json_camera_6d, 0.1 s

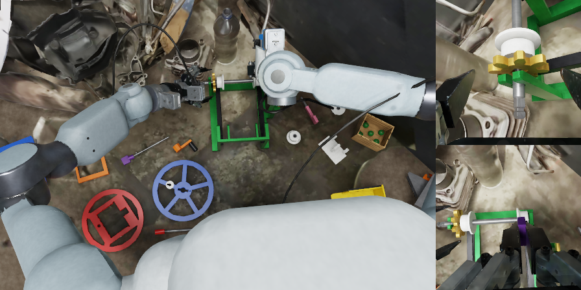R 117 -217 975, -3 -26 97, 100 -5 2, 7. L -21 -198 1118, 68 -30 67, 6 93 36, 84. Camera 1194, 0 -22 -98
{"right": {"position": [0.117, -0.217, 0.975], "rotation": [-0.045, -0.964, -0.261, 0.999, -0.051, 0.016], "gripper": 0.007}, "left": {"position": [-0.021, -0.198, 1.118], "rotation": [0.732, 0.208, -0.648, 0.056, 0.931, 0.361], "gripper": 0.084}}

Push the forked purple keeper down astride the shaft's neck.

{"right": {"position": [0.117, -0.217, 0.975], "rotation": [-0.046, -0.964, -0.262, 0.999, -0.052, 0.015], "gripper": 0.000}, "left": {"position": [-0.018, -0.198, 1.122], "rotation": [0.732, 0.207, -0.648, 0.056, 0.931, 0.361], "gripper": 0.080}}
